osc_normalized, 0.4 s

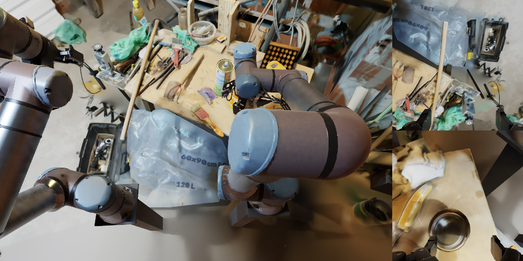R 353 -260 111, -18 -15 -97, -70 71 2, 75. L 372 371 426, 47 1 -88, 0 100 1, 88. Camera -177 -30 962, 47 -1 -89, -5 -100 -2

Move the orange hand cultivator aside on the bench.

[-0.095, 0.175, 0.225, 0.025, 0.000, 0.137, -0.71, 0.000, 0.000, 0.000, 0.000, 0.000, 0.000, -1.00]
